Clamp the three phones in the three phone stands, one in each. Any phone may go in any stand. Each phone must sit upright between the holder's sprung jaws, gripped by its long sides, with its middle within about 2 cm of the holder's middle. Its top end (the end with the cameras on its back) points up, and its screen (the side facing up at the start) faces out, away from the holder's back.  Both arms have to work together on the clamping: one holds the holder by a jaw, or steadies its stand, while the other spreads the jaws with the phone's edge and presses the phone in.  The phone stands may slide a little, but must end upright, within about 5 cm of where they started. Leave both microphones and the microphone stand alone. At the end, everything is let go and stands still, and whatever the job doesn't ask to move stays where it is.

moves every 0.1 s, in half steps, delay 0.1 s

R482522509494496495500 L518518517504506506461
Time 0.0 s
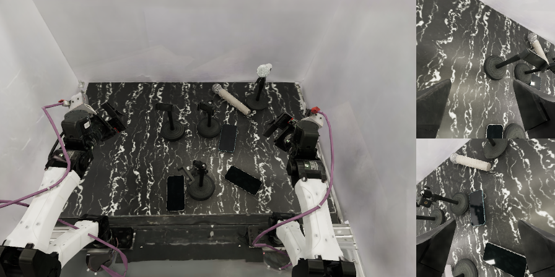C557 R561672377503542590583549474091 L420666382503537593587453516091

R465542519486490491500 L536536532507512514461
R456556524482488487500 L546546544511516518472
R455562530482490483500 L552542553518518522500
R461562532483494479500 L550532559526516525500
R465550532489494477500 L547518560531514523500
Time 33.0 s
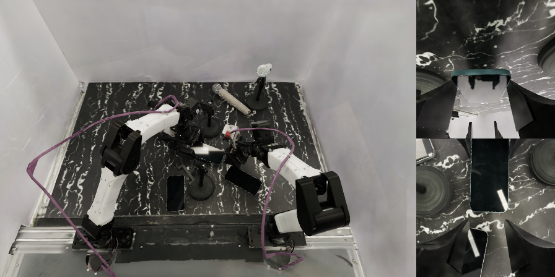C557 R519708371426559532537497593052 L491719385514599500539494592071

R515448516504514515500 L527476475509542491490
R518434519507518519500 L524488476512550488490
R518430524508518521500 L527484480517554483490
R515432525507516523500 L534476485521556479490
R511440529506516525500 L539456492528556473490
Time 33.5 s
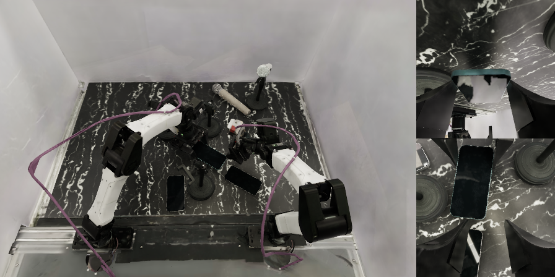C557 R521702374426554540545496589052 L493718382515599501557490582071

R510444531507516523500 L543436498532556469490
R508446535507514523500 L541416502538554465490
R506448538510514522500 L540400508544552463490
R506450545510512522500 L538392513548550463490
R503458546508512521500 L536390517550548464490
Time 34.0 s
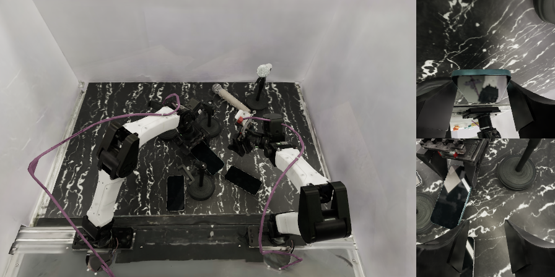C557 R523695380426545549554497584052 L494716382525596509576475560071

R500466547506510520500 L532390522553544467490
R500472547506510520500 L528390524555542468490
R499474544506508520500 L525388527556540469490
R499474544506508520500 L523384531560538471490
R496474542506506520500 L521382536562536472490
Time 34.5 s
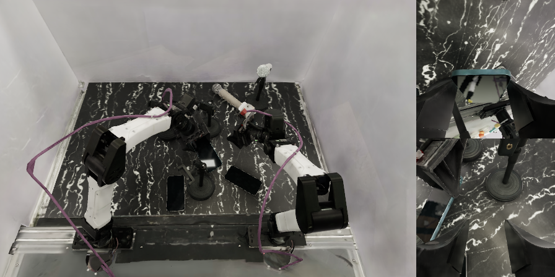C557 R523692388425538555559499581052 L495706384538589523583456533071

R494474541506504520500 L517380539566534473490
R491474538504502520500 L515380543566532476490
R489474537504502520500 L514380542568530477490
R488474534503500521500 L515380544571528480490
R486476531503498521500 L513380544572526483490
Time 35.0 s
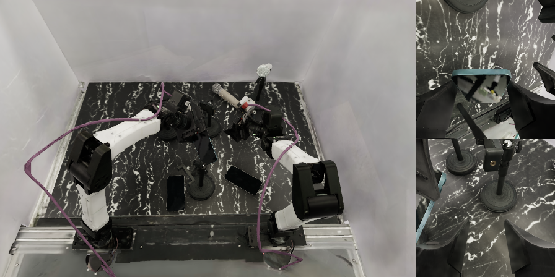C557 R521691395424531558561504579052 L494696388549578539583445505071

R485476528503496521500 L512378545576524485490
R484474525503494521500 L510376544577524487490
R483472523503492521500 L508374544578522488490
R482472520503490521500 L509372542578522490490
R481472518501490521500 L508372539579522493490
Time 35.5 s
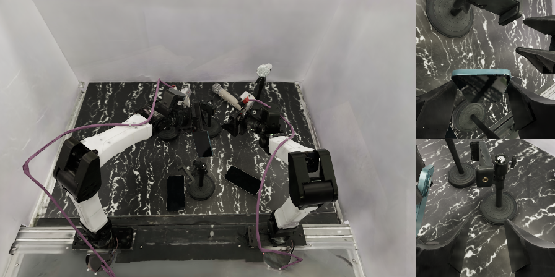C557 R518690401421523556559510580052 L493687391556564553582448477071

R481474518501488521500 L510372536579522493490
R482474516502486519500 L511372529580522495490
R484474515504484520500 L513372524580522495490
R485476513503484517500 L518372517580522498490
R488476512505482518500 L521370512580524498490
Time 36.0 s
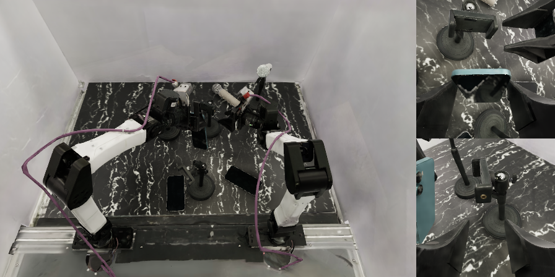C557 R514688405415515551553515583052 L492680394560550563580463452071

R491476514506482516500 L525372503580526498490
R494478513506482516500 L529370494578528499490
R500482509504486511500 L527380495564522495490
R505484503503492508500 L525388498552516489490
R510486498502496505500 L522400501538510485490
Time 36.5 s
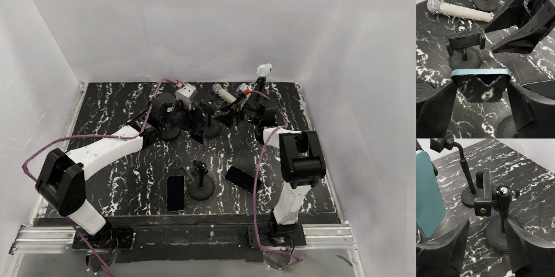C557 R510686408410507543544516588052 L493674394565537566574486435071

R512490499 L520410500532508484490
R512494499 L517430497524508487490
R513496500 L516442494519506487490
R513498500 L515452492517506488490
R513498500 L515454492516506490490
